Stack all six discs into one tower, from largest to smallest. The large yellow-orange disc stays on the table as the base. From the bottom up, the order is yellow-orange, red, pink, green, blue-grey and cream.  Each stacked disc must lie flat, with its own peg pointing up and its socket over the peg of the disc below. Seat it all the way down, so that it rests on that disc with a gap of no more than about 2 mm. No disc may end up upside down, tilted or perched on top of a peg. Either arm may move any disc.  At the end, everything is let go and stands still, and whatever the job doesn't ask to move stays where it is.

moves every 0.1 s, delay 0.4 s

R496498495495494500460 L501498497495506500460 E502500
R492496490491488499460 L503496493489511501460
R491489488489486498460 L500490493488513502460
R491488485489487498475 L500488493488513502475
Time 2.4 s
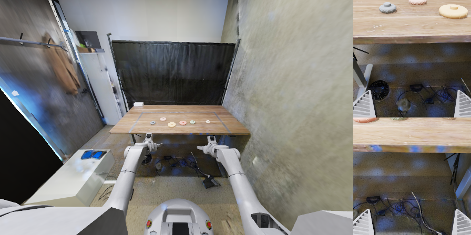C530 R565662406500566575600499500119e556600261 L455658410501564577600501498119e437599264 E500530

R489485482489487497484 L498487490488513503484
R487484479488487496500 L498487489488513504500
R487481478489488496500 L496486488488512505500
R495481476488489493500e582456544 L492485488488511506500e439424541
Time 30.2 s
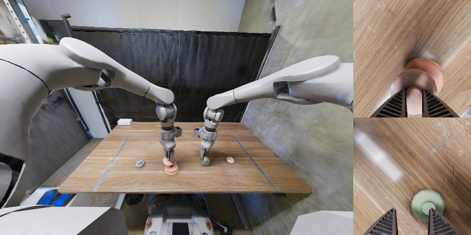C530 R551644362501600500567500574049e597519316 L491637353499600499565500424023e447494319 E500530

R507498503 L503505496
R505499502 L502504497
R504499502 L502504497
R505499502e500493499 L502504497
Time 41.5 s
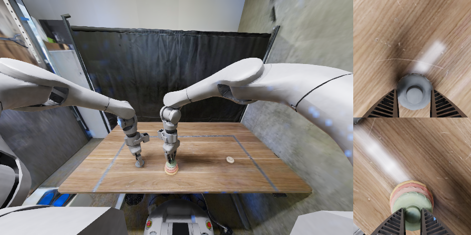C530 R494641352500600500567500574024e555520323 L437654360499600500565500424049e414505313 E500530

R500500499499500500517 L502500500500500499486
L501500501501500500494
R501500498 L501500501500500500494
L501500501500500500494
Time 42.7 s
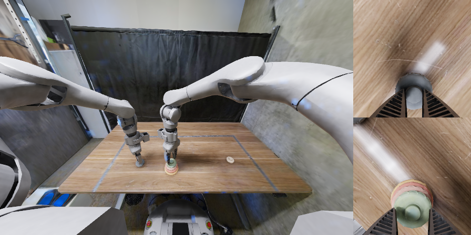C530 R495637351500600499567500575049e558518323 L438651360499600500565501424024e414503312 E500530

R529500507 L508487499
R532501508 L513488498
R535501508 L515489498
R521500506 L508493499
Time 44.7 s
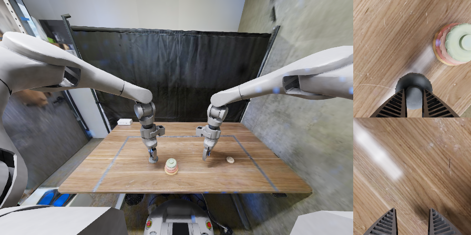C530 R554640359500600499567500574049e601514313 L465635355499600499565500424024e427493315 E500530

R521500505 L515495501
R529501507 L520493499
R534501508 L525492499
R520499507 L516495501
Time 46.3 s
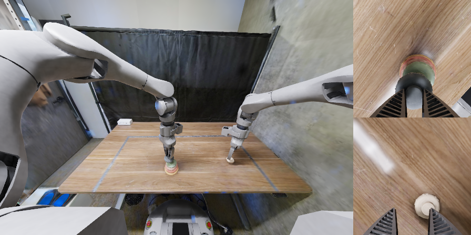C530 R598644364501600499567500574049e617517300 L491629351499600500565500424024e445489317 E500530

R507500503 L503504501
R506500503 L503503500
R505500503 L502502500
R505500503 L502502500
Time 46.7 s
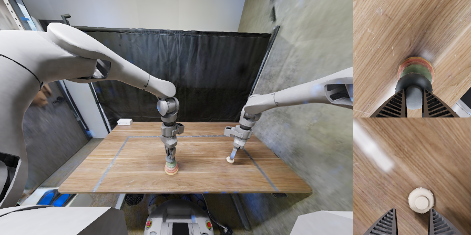C530 R602644364501600499567500574049e618517299 L493630351499600500565501424024e446489317 E500530

R505500503 L502503500
R505500503 L502503500
R503500502 L501502501
hold
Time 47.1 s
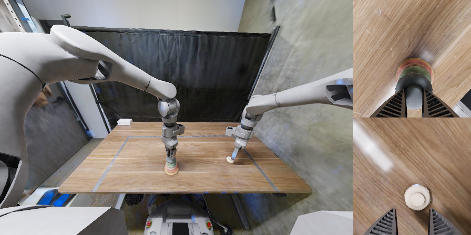C530 R604644365501600499567500574049e619517299 L493630351499600500565501424024e447490317 E500530

hold
hold
hold
hold
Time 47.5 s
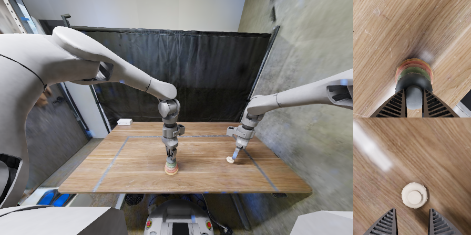C530 R605645365501600499567500574049e619517299 L494631351499600500565500424024e447490318 E500530

R499502503 L500501500
R497504505 L500503500
R495508505 L500504500
R493510505 L500504501
R493512504 L499504502
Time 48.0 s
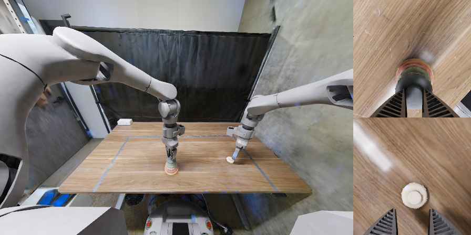C530 R605645366501600499567500574049e619518299 L494631351499600500565501424024e447490318 E500530

R494512504 L499504501
R495508502 L499503500
R496508501 L498504501
R497508502 L498504501
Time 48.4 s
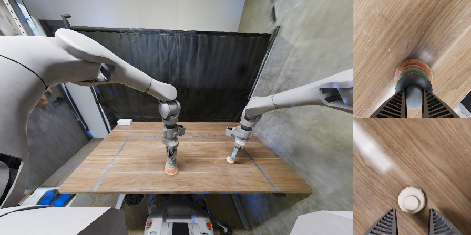C530 R604648368501600499567500574049e617520301 L494633351499600500565500424024e447491318 E500530

R497507501 L499504500
R496506501 L499503500
R497505501 L498504500
R497505501 L498504501
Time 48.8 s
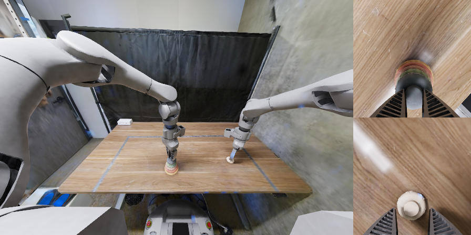C530 R604651368501600499567500574049e616522302 L494634351499600500565500424024e448492318 E500530

R497505501 L499505500
R497505500 L499505500
R497503500 L498504501
R497501501 L498502501
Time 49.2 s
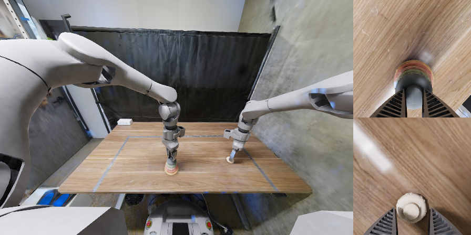C530 R604653368501600499567500574049e616523303 L494635351499600500565500424024e448492319 E500530

R497501501
R497501501
hold
hold
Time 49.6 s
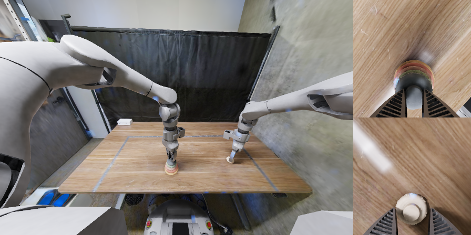C530 R604654368501600499567500574049e616524303 L494636351499600500565500424024e448493319 E500530

hold
hold
R500500500501501500469 L500500500500500500526
R500500500501501500469 L500500500500500500526
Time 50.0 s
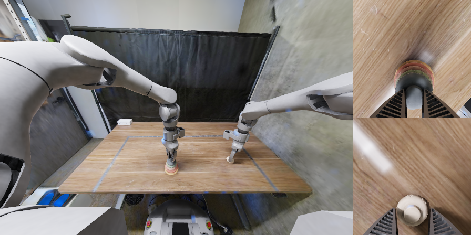C530 R603654368500600499567500574049e616524303 L494636351499600500565500424024e448493319 E500530

R500500499500500500486 L500500500500500500517
R501499500500500500494
R501499500500500500494
R502499501500500500494
R502499501500500500504
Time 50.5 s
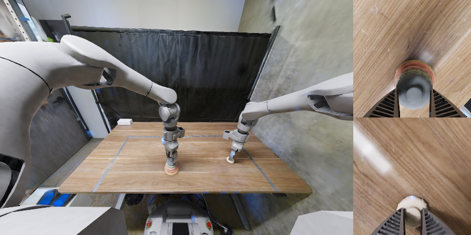C530 R602654368500600500567500574025e616524303 L494636351499600500565501424048e448493319 E500530

R501493500 L500497500
R500487500 L500494500
R498479499 L500491500
R495474498 L500489499
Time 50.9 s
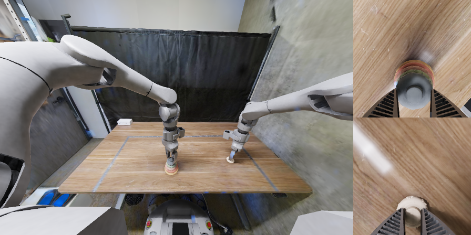C530 R603654368500600500567500574025e616523302 L494636351499600500565500424049e448493319 E500530

R483476497 L498488499
R472481495 L498486499
R476487496 L499489498
R475492495 L497491498
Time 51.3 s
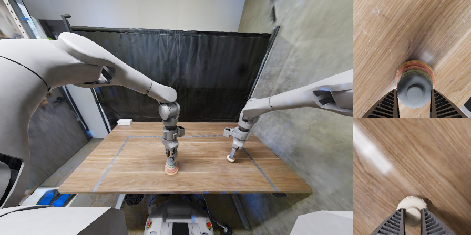C530 R602647369500600500567500574025e616520302 L494634352499600500565501424049e447491318 E500530

R468493494 L493491498
R465494492e492504508 L491490499
R466495491e491504509 L489491499
R467498487 L487492499
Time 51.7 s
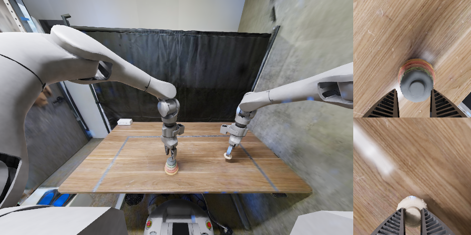C530 R592641367500600500568500574025e615517303 L493630352499600501565501424049e446489317 E500530

R466497489 L486493499
R465497490 L484494499
R465497490 L482495498
R465496490 L481495498
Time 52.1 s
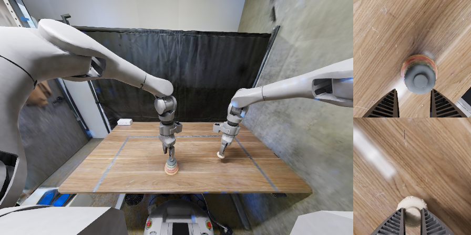C530 R577638366500600501568500574025e612516306 L489627352499600501565501424049e442487316 E500530

R465496490 L481495499
R465496490e479490512 L480495499
R465496491e477488512 L480495498
R463492498 L480495498e489492492
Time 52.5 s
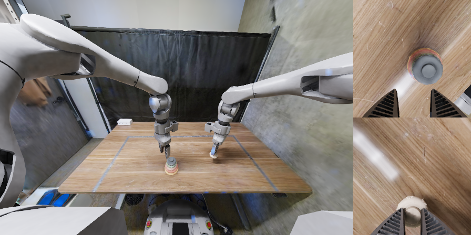C530 R563635363500600501568500574025e606515310 L482625352499600501565501424049e437486314 E500530

R462493498 L479495498e490491491
R462493497 L482493501
R462493496 L483494501
R462493496 L481495499
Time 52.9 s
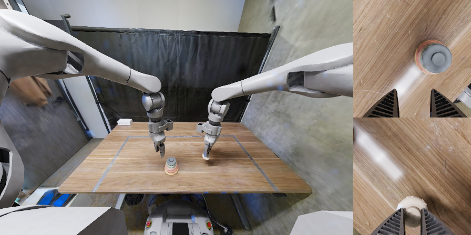C530 R549633359500600499568500574025e598512315 L474624351499600500565500424049e431485312 E500530

R462493497 L480495498
R462493497e471489506 L480495499
R462493496e470489505 L481495499e493492491
R463493497 L481495498e495490491
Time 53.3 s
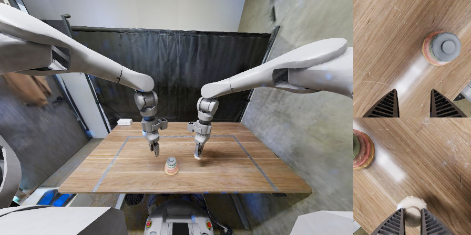C530 R535631357500600499568500574025e589510318 L467622352499600501565501424049e427483309 E500530

R463493496 L486493502
R461493496 L487494501
R462493496 L486496500
R477496497 L490497499
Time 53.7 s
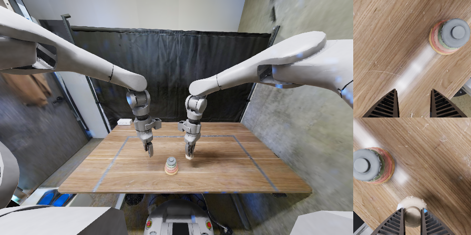C530 R520628355500600499568500574025e577507321 L459620352499600500565501424049e422482306 E500530

R481497497 L491498498e502492495
R479496496 L490498498e503491495
R478496495 L495495503
R483497496 L496496502
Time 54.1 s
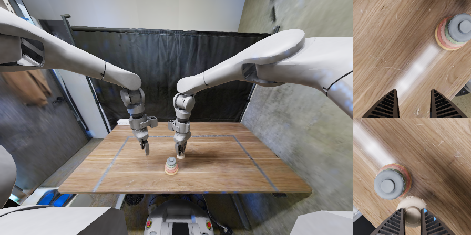C530 R507626354500600500567500574025e567506321 L454619353499600501565501424049e420480304 E500530

R486498496 L496498500
R489502496 L495498499
R491504497e489499499 L495499499e503494497
R493505497e490499499 L495499499e504493497
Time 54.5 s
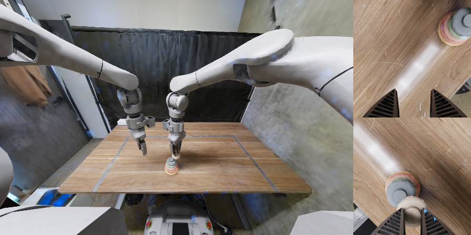C530 R500624353500600500567500574025e561506321 L451618352499600500565501424049e420478302 E500530

R493503499 L498497502
R493503499 L498497501
R493504499 L498498500
R494505498 L498499500
